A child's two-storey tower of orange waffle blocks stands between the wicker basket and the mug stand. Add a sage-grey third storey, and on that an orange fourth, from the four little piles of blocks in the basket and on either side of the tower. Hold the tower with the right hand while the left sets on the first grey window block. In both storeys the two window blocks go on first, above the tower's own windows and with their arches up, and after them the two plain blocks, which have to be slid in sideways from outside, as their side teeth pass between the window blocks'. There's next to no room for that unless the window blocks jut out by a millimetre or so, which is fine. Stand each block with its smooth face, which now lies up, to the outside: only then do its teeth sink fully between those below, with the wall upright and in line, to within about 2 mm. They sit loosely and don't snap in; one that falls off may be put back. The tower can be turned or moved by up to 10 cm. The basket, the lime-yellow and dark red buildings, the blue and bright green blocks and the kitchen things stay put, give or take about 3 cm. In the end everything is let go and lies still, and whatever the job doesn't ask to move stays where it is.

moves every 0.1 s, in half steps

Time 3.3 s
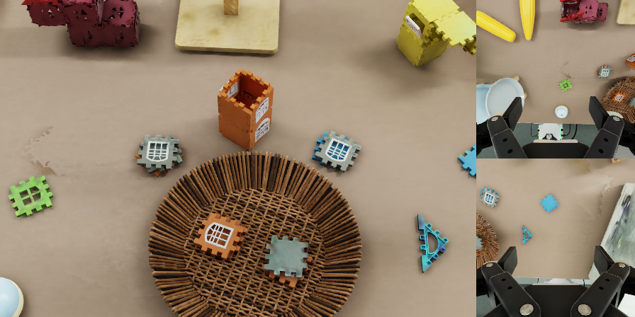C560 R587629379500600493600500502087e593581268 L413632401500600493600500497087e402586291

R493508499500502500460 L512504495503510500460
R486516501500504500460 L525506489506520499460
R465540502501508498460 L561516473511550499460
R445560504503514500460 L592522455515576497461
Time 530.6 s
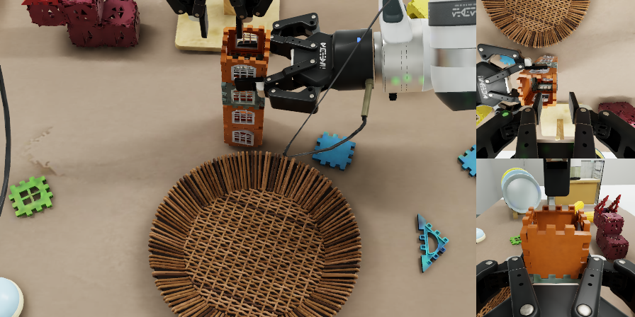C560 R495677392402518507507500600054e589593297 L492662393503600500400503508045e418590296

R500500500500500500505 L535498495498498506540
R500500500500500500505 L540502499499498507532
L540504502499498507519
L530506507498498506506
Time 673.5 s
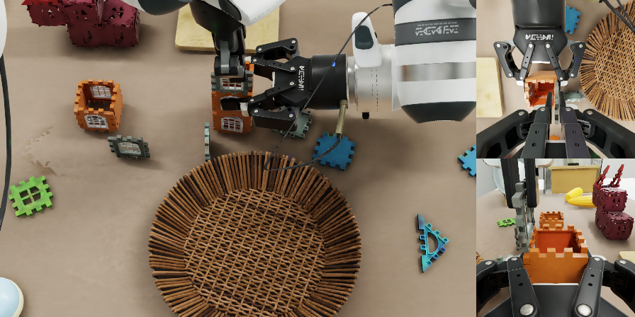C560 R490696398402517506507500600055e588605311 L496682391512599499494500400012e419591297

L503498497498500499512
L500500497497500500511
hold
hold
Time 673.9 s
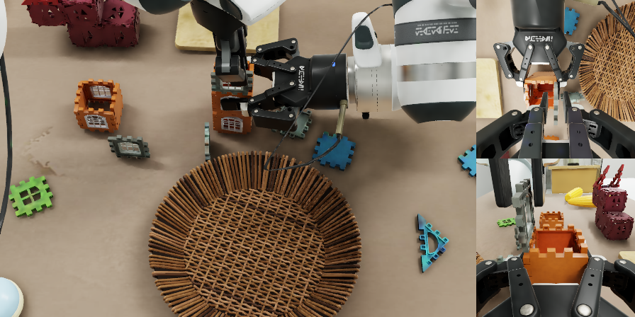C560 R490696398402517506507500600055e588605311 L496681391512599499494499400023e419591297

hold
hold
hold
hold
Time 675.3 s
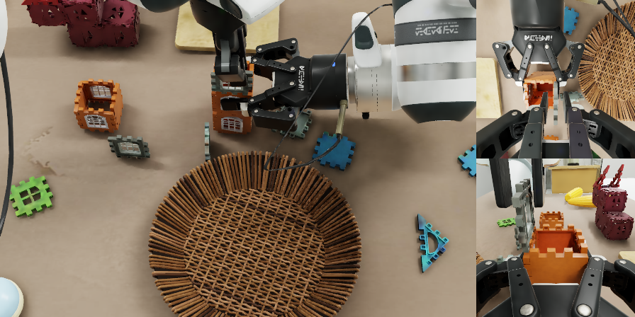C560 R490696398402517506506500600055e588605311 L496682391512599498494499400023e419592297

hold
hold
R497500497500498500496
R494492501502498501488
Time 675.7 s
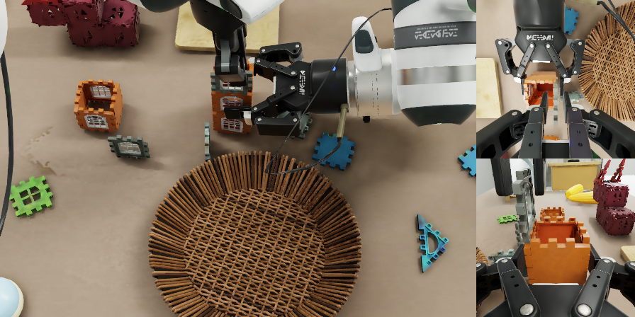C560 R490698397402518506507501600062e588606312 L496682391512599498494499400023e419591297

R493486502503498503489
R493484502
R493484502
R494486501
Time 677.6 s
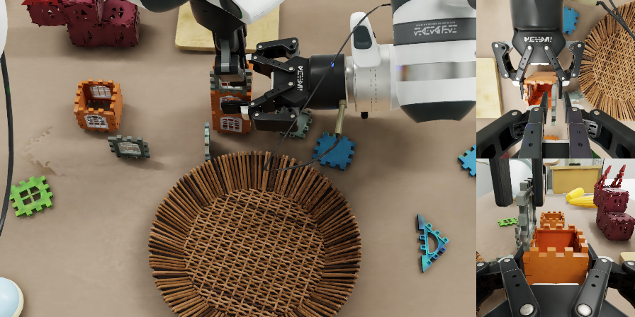C560 R490696398402517506506500600066e588606312 L496682391512599498494499400023e419591297

R501502498500502500522
R501502498500502500522
R501502498500502500521
R500500500500502500509
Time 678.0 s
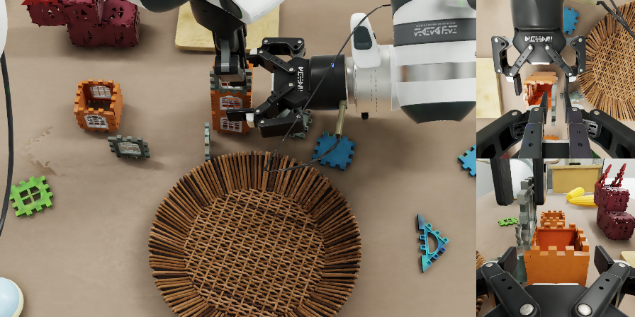C560 R490696398402517505506500600087e588606312 L496682391512599498494499400023e419591297

hold
hold
hold
hold
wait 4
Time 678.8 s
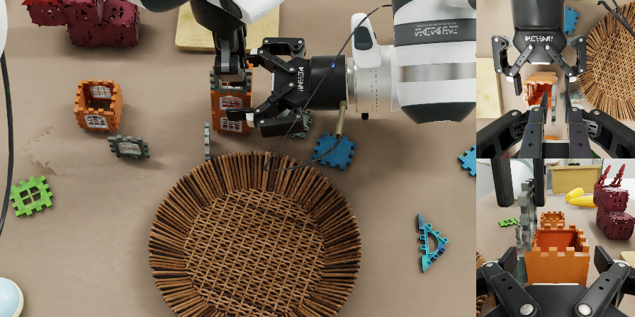C560 R490696398402517506506500600087e588605311 L496682391512599498494499400023e419591297

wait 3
R503502500
R507500501
R518498500
R530496499
R545492496
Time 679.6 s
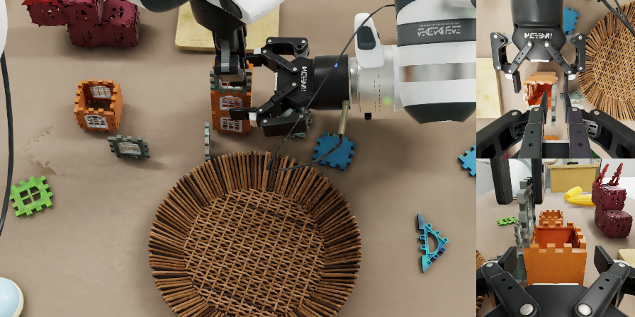C560 R491696398402518507507500600087e588605311 L496682391512599498494499400023e419591297

R558488493
R571482489
R580480486500494503500
R582478477502492504500
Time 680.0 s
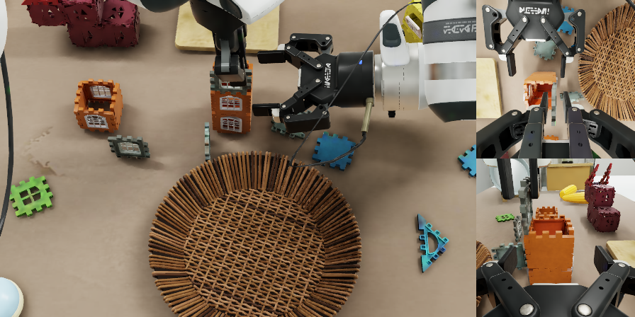C560 R500695399402519509509500600087e591603309 L496682391512599498494499400023e419591297

R578478472500492503500
R572480461498492499500
R565480450496492492500
R560480438491494477500
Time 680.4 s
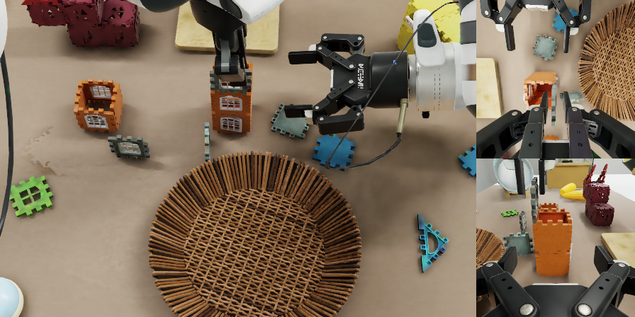C560 R510694397403521509509500600087e594599304 L496682391512599498494499400023e419591297

R555478431485496464500
R555478428478500448500
R555480428476504435500
R555482428475506430500
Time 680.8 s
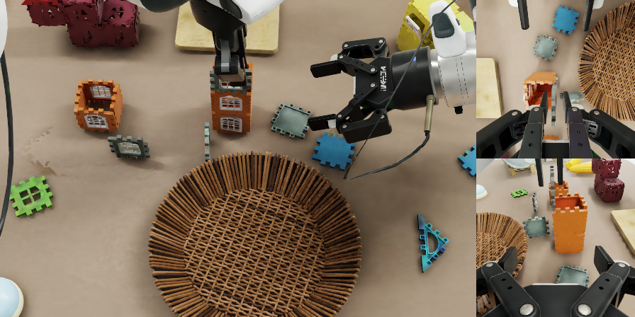C560 R518691389410543506510506599087e592590292 L496682391512599498494499400023e419591297

R555484428476510425500
R556488430476512425500
R558490434478514427500
R560492438481516427484
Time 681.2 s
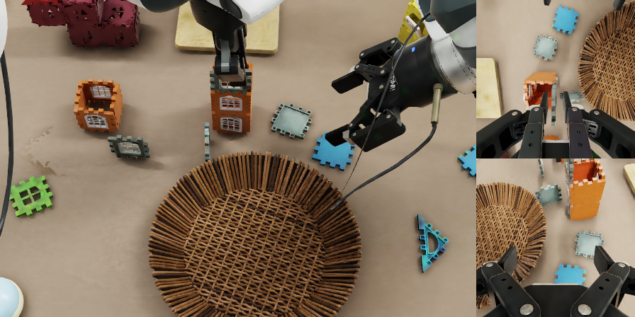C560 R525689380432573504519512598087e589583275 L496682391512599498494499400023e419591297

R561494442482520425484
R558498446485522425485
R553498453486522426500
R539500465489522429500
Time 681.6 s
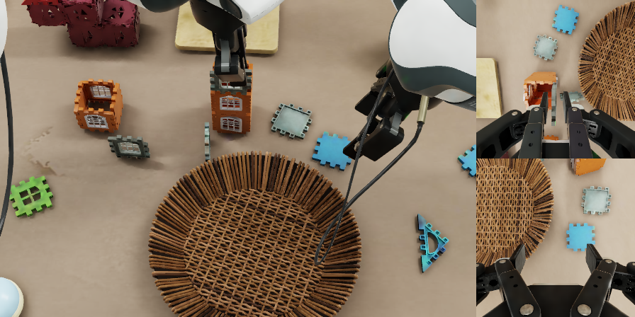C560 R533687372464593503532510594072e587581265 L496682391512599498494499400023e419591297

R532502474489522429500
R523504482490518440500
R515502494491516448500
R512502505493512465500
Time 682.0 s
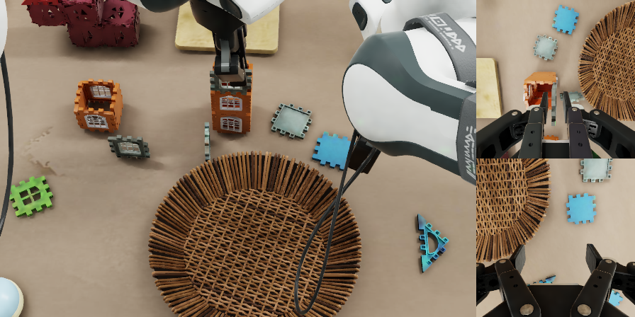C560 R535687368492600503541501591072e586581263 L496682391512599498494499400023e419591297

R508504512492508475500
R507506514492506485500
R507508514492504491500
R505506512494502492500
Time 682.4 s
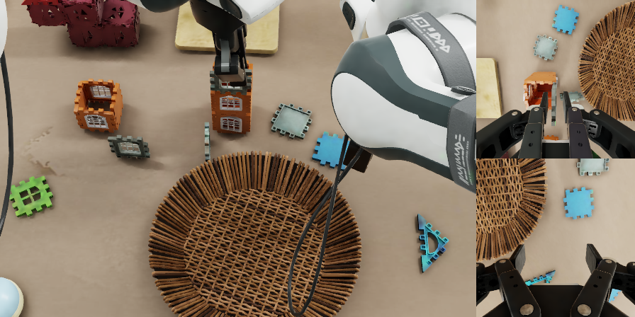C560 R536687368497600502544499590072e585581264 L496682391512599498494499400023e419591297

R504506511494502492500
R504504511495502493500
R501504508
R501502506
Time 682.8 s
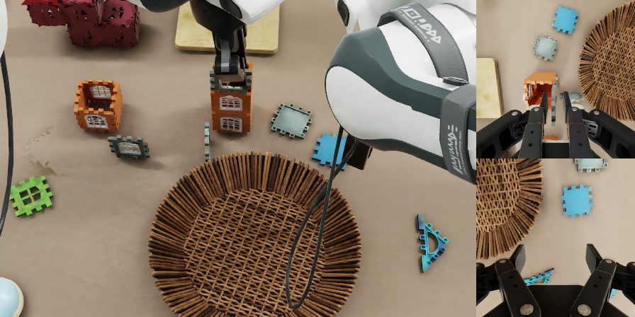C560 R536687369500600500544500590072e585581267 L496682391512599498494499400023e419591297

hold
hold
R503498497
R503498497
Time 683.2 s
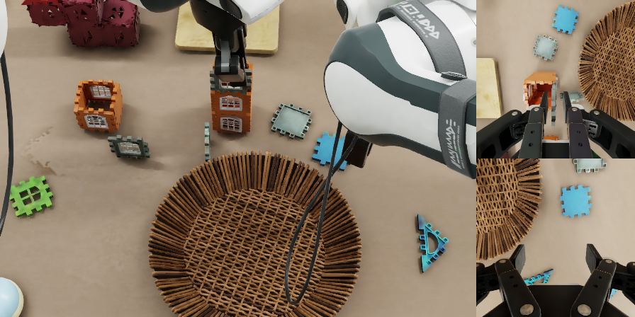C560 R536688370500600500545500590072e585582268 L496682391512599498494499400023e419591297

R503498497
R503498497 L500498500500500500490
R503498497 L500498500500500500490
R503498497 L500498500500500500491
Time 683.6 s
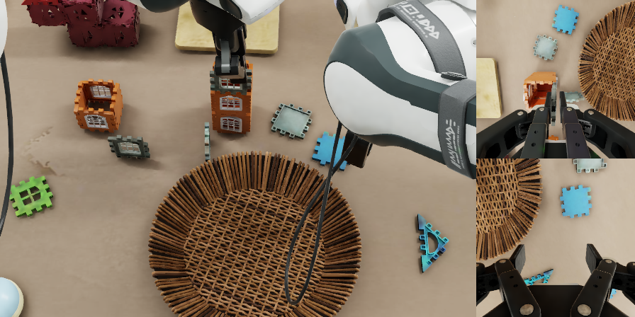C560 R536688370500600500545500590072e585582268 L496682391512599498494499400013e419591297

R503498497
R503498497
R503498497
R503500497
R503502497
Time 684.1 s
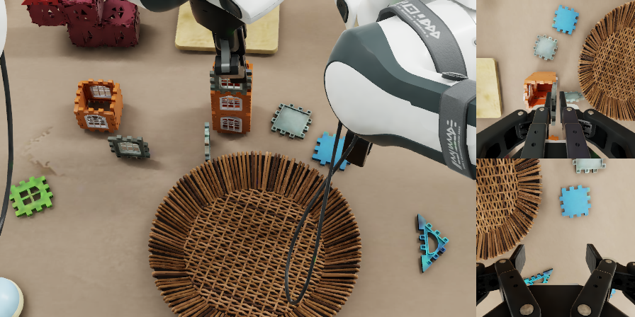C560 R536687370500600500545500590072e585582268 L496681391512599498494499400013e419591297

R501502496
R503502497
L500500500500500500495
L500500500500500500495
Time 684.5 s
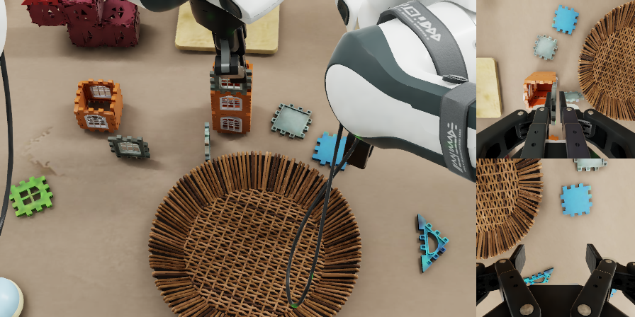C560 R536687369500600500545500590072e585581268 L496681391512599498494499400011e419591297

L500500500500500500495
hold
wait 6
L500500500500500500492
L500500500500500500492
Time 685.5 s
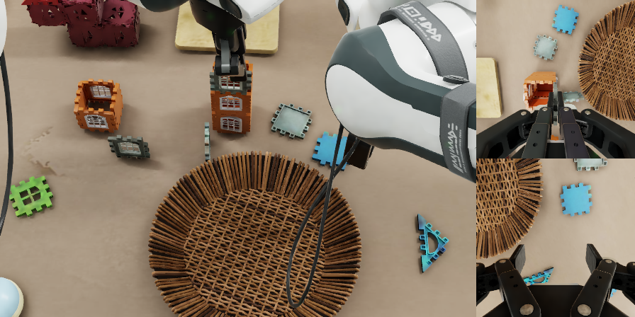C560 R537687369500600500545500589072e585581267 L496681391512599498494499400007e419591297

L500500500500500500492
L500500500500500500494
L500500500500500500494
L500500500500500500494
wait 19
L501500498500500500514
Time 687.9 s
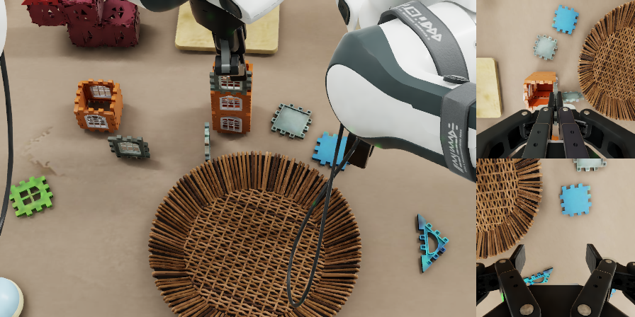C560 R537687370500600500544500590072e585581267 L496681391512599498494499400006e419591297

hold
hold
L500500500500500500492
L500500500500500500489
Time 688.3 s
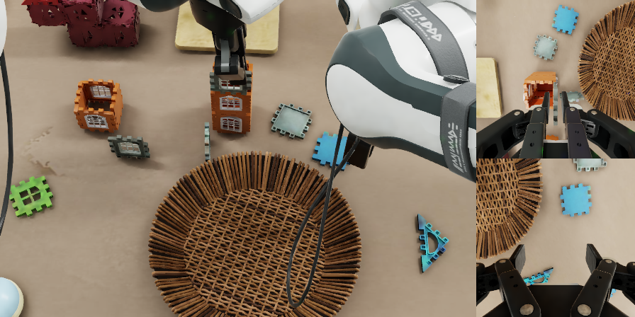C560 R536687370500600500544500590072e585581267 L496681391512599498494499400014e419591297

L500500500500500500490
hold
hold
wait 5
L500500500500500500515
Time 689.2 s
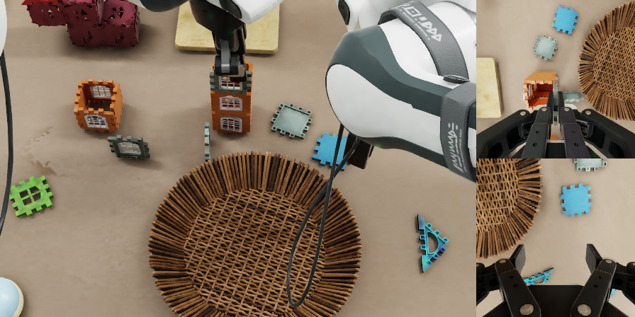C560 R536687370500600500544500590072e585581267 L496681391512599498494499400009e419591297

L500500500500500500515
L500500500500500500514
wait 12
L500496500
L500492500
L500482500
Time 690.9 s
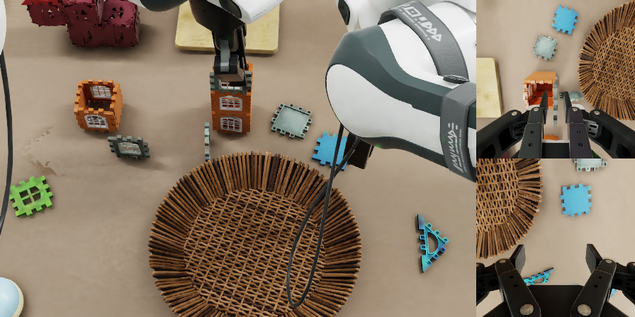C560 R536687370500600500544500590072e585581267 L496681391512599498494499400024e418591297

L502472501
L502458501
L503448503
L503450503
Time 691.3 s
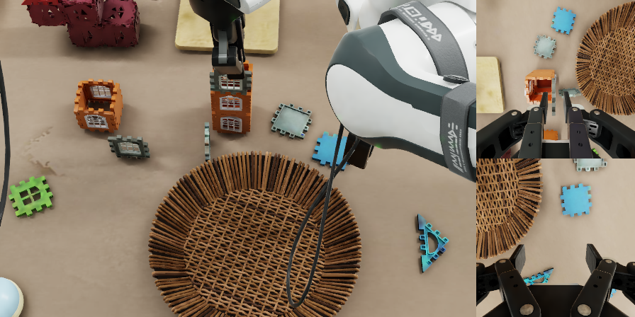C560 R536687370500600500544500590072e585581267 L495676390511599498494499400024e418590296

L500456503
L483470499
L465482495500500500500
L441492487500502503500
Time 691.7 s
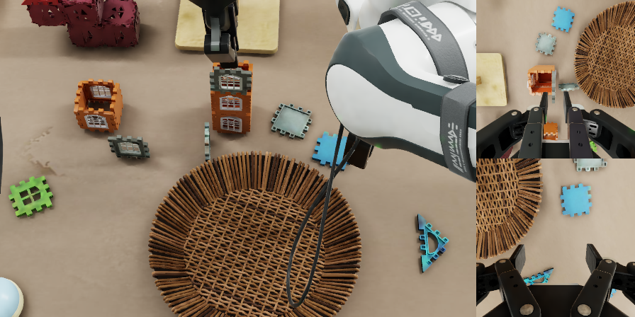C560 R536687370500600500544500590072e585581267 L492671390510599499494499400024e417589293

L421498479501502506500
L422500474
L415500471501504506500
L411500470502504507500
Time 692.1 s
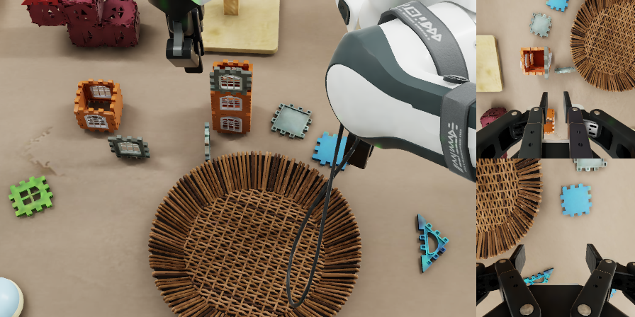C560 R536687370500600500544500590072e585581267 L479671387506600499492499400024e413586287

L415502471502504507500
L412506471502504507500
L409512471504504508500
L420516475504504508500
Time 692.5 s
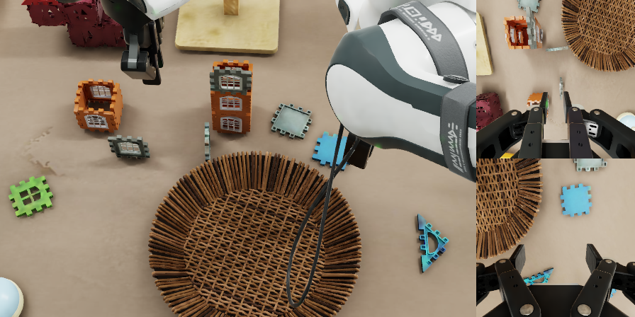C560 R536687370500600500544500590072e585581267 L468671383502600498491498400024e410583282

L426534480503504505500
L433552483505504504500
L454546493507504501500
L472562500506502499500
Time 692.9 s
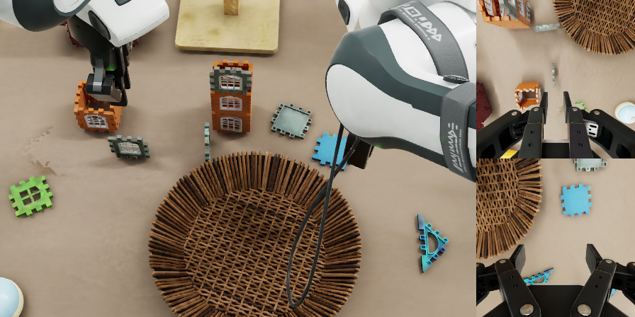C560 R536687370500600500544500590072e585581267 L458678379499600497490497401024e408582277

L486572504507502498500
L494560508507502498500
L498564512507502498500
L500560516507502498500
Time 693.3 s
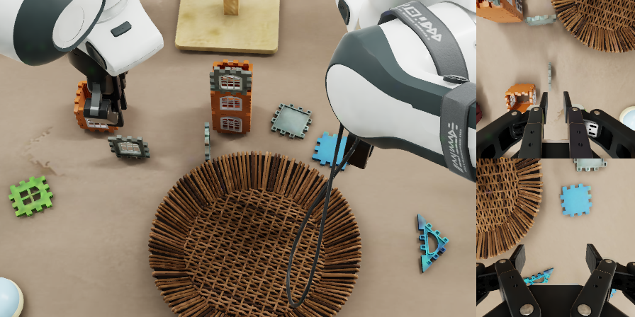C560 R536687370500600500544500590072e585581267 L457686378499600498490498401024e408582277

L503558518507502498500
L505544519
L506538521
L506534521
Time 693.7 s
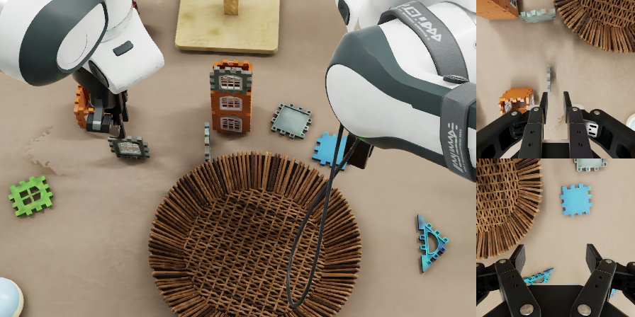C560 R536687370500600500544500590072e585581267 L457692378499600498489498401024e409582279

L506532521
L506532521
L506526521
L506526521
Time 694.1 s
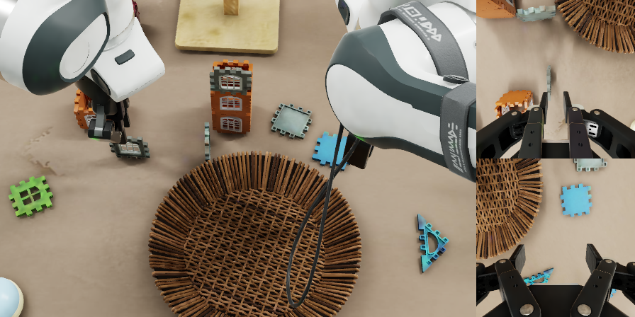C560 R536687370500600500544500590072e585581267 L457696378499600498489498401024e409583280

L506526521
L506526521
L506522521
L506518521
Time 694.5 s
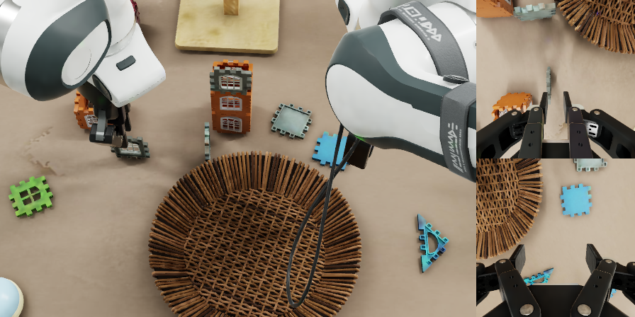C560 R536687370500600500544500590072e585581267 L457698378499600498489498401024e409583281

L506512521
L506510521
L506508521
L506508521
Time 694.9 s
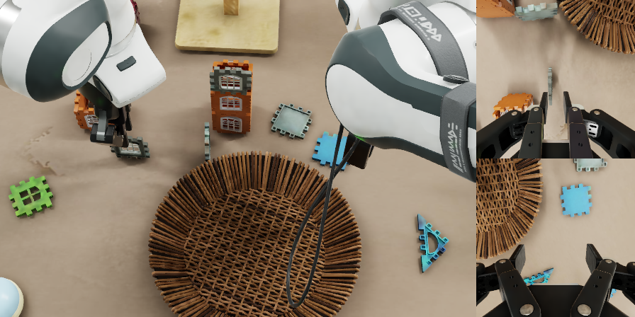C560 R536687370500600500544500590072e585581267 L457699379499600499489499401024e409583282

L506508515
L505506509
L505504504
L504500501
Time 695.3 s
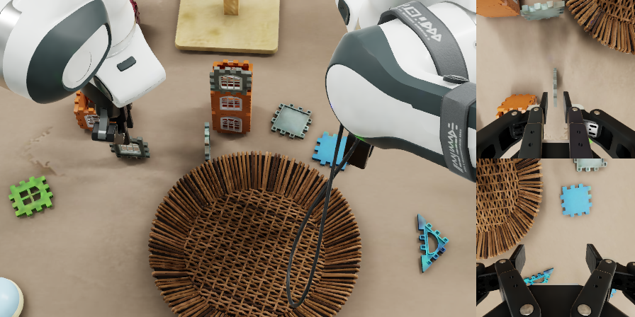C560 R536687370500600500544500590072e585581267 L457700380500600500489500401024e409583283

L504498501
L503496500
hold
hold
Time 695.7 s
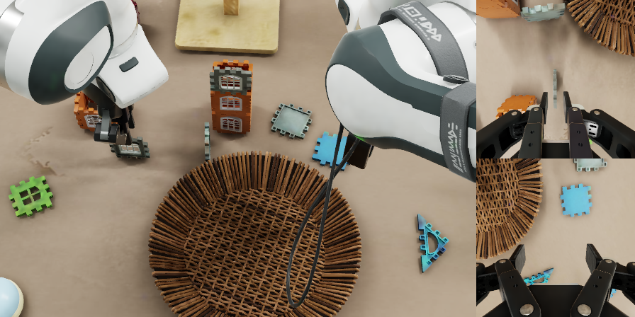C560 R536687370500600500544500590072e585581267 L458700380500600501489501401024e409584283

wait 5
L498504499
L498508499
L498518499
L500524497
L500524497
L500526500
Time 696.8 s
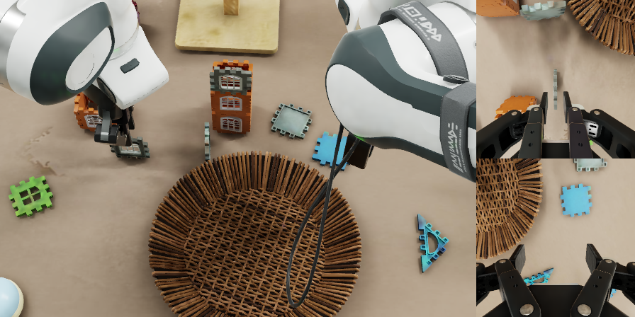C560 R536687370500600500544500590072e585581267 L457701380500600500489500401024e410584284

L500526500
L500524500
L501524498
L501522498
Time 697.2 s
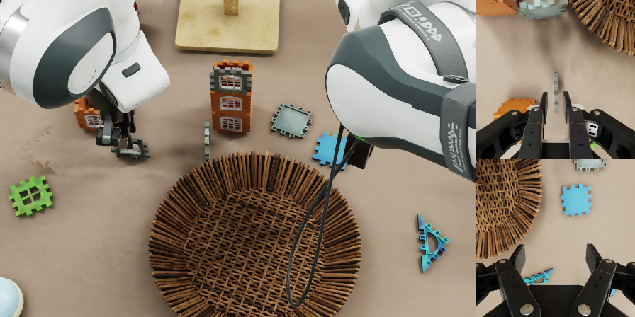C560 R536687370500600500544500590072e585581267 L458704381500600500489500401024e410584286

L501520498
L500518497
L498514499
L498510499
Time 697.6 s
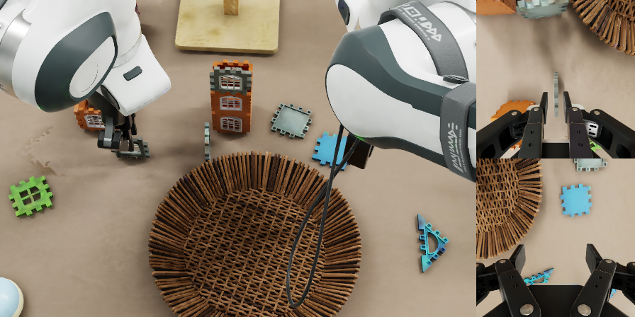C560 R536687370500600500544500590072e585581267 L458705381500600500489500401024e410585286

L498508499501500498490
L500508497501500498490
L500508497501500498490
L500508497
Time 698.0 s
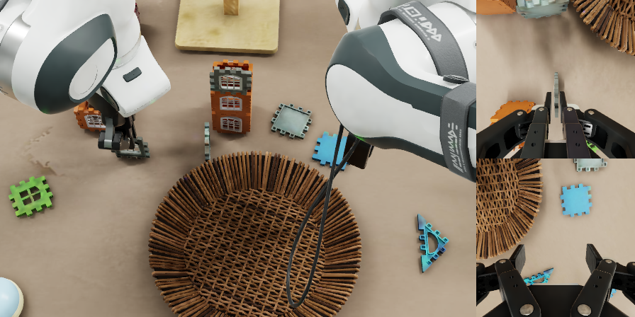C560 R536687370500600500544500590072e585581267 L458705381500600500489500401014e410585286

L500506497
hold
hold
hold
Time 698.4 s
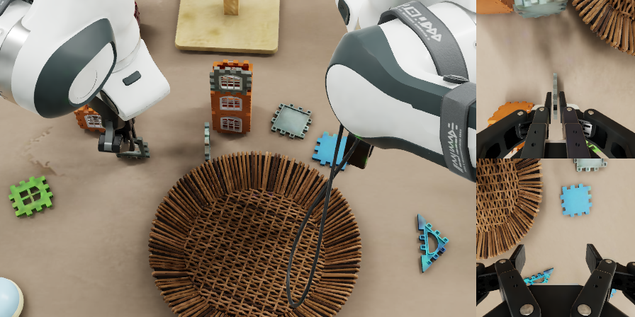C560 R536687370500600500544500590072e585581267 L458706380500600500489500401013e410585286

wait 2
L500498500500500500495
L500498500500500500495
L500498500500500500495
hold
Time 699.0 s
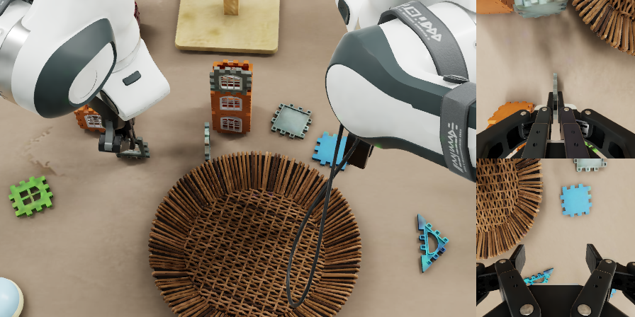C560 R536687370500600500544500590072e585581267 L458706380500600500489500401008e410585286

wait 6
L500498500500500500492
L500498500500500500492
L500498500500500500492
L500498500500500500494
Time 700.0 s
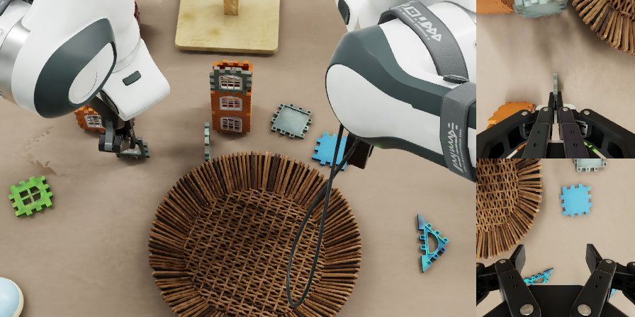C560 R536687370500600500544500590072e585581267 L458706380500600501489501401006e410585286

L500498500500500500494
L500498500500500500494
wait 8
L500494500
L500486500
L500466500
L500450497
L498424496
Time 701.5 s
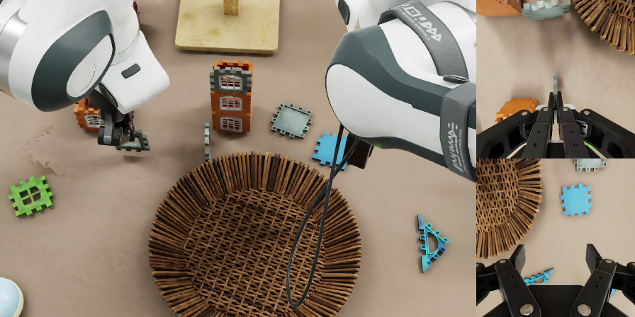C560 R536687370500600500544500590072e585581267 L458702381500600502490502401006e410584284

L498406493
L499392494
L499386494
L502394510
